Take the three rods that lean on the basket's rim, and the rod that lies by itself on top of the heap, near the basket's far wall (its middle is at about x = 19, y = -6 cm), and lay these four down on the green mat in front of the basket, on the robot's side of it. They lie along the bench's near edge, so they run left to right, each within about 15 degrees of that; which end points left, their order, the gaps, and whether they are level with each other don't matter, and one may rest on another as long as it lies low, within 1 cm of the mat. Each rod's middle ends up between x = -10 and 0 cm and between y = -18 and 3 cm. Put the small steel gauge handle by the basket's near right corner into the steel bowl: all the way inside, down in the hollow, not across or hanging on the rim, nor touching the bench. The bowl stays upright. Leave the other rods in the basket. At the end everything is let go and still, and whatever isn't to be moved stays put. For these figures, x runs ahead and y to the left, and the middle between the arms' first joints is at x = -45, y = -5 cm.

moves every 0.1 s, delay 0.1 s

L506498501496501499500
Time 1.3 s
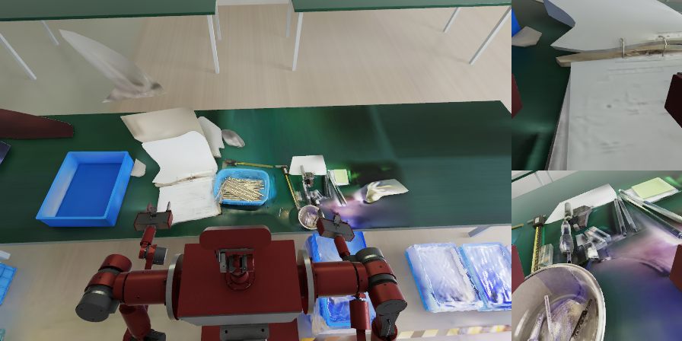C556 R593807393495537593595531493092e605790247 L381805404494536593600499507092e389801261

R498499499 L512499501492502499500
R498499499 L523493504485505497487
L532489505479507496487
L536485507478507496485
L537484508476507496487
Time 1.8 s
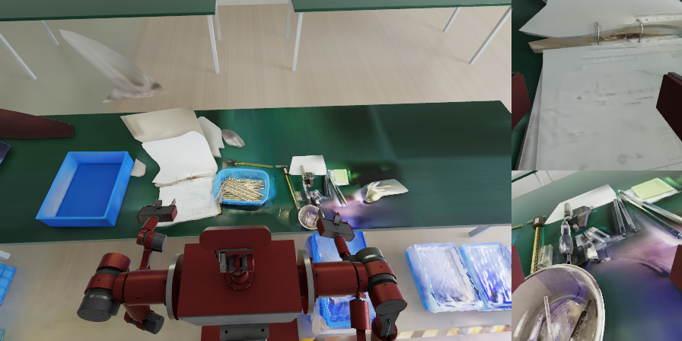C556 R593807393495537593595531493092e605790247 L392801406503559581600493501077e385803283

L536484508476508496485
L535483508477507495488
L535483508476507495486
L535483508476507496487
L535483507476507495485
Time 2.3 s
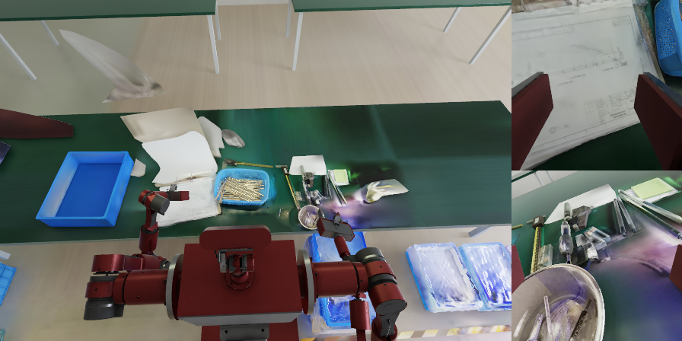C556 R593807393495537593595531493092e605790247 L413792410522587545598480491050e391792332

L535483507475507495488
L537482507475508495485
L537483506476507495487
L537489504477506496484
L538494503478506496487
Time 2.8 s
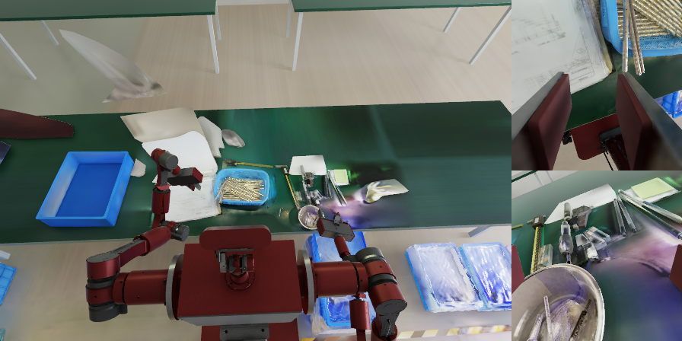C556 R593807393495537593595531493092e605790247 L433784414535594498593465490023e405771359

L529510499486504497500
L520525495494501499500
L511525494
L505519494
L501512496
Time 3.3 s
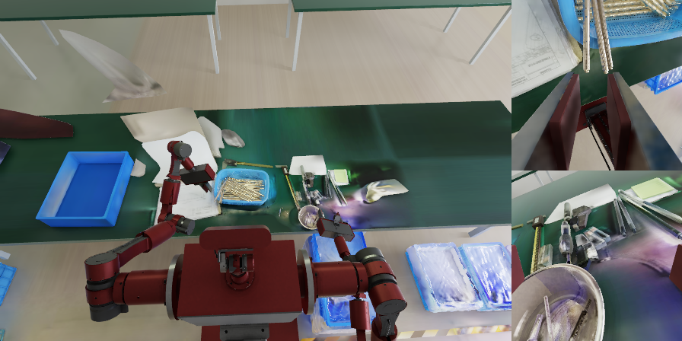C556 R593807393495537593595531493092e605790247 L446790414539590480591459493016e412765363

L499506498
L498503499
L498503499
L498504499
L498504499
L499502500
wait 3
L500507499
L502514498500501500500
L504524496
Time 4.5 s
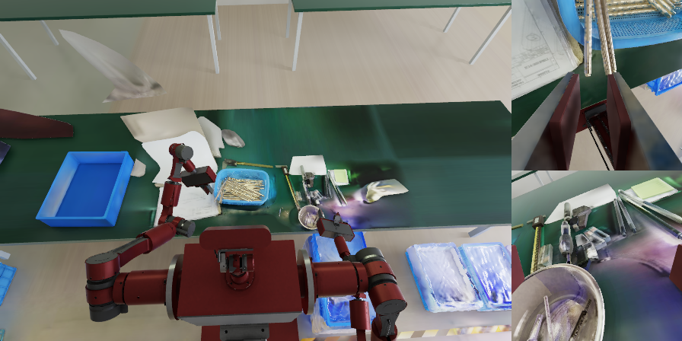C556 R593807393495537593595531493092e605790247 L446793413539590480591459493016e412767361

L506531495500501501500
L508529494
L509525494
L507518495
L505513496
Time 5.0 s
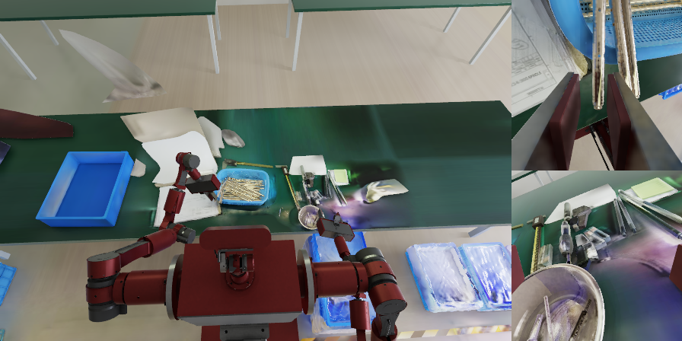C556 R593807393495537593595531493092e605790247 L450807411538590479591460492016e412773356

L503507498
L501503500
L500501500500501500484
L500500500500501500484
L500500500500500500494
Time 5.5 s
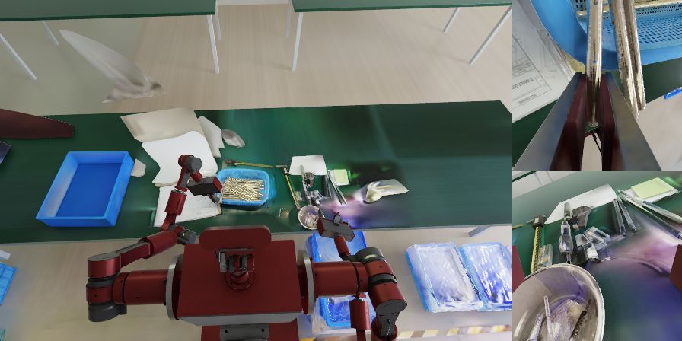C556 R593807393495537593595531493092e605790247 L452810410538590479591459490007e412774355

L500500500500499500494
L500500500500499500494
hold
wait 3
L500494499503506500494
L501489497505511500494
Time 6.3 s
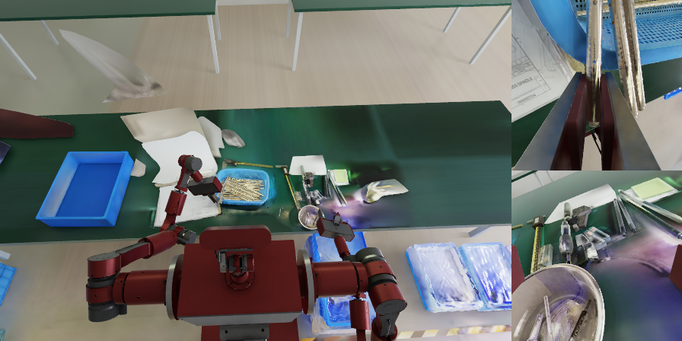C556 R593807393495537593595531493092e605790247 L451809410538590479591460489007e412774355

L503481492509521500494
L504475487513530500494
L509486478514532500494
L514498471514533500494
L516504466514534500494
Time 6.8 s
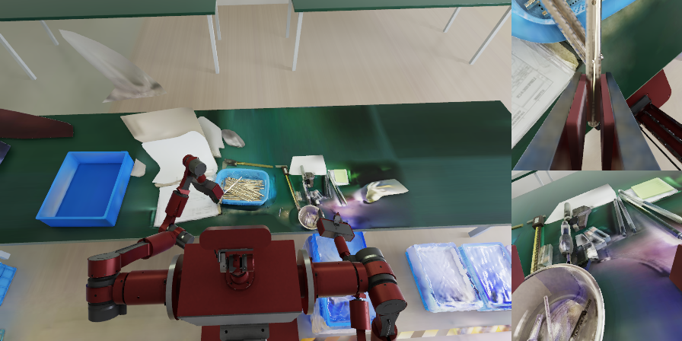C556 R593807393495537593595531493092e605790247 L455801403527595484575469441007e411775355

L516508464514534500494
L516513464514534500494
L516515465514533500494
L512529472512528501494
L509543480510523501494
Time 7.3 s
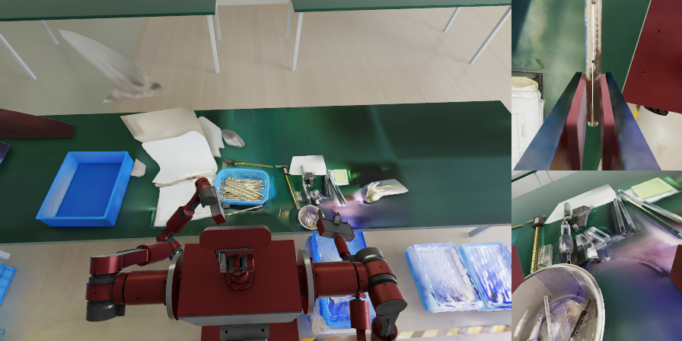C556 R593807393495537593595531493092e605790247 L464807385519598496524492403007e406784346

L504547489506514500494
L499546496503507500494e489517476
L499532498501504500494e500513479
L500519498
L500509500
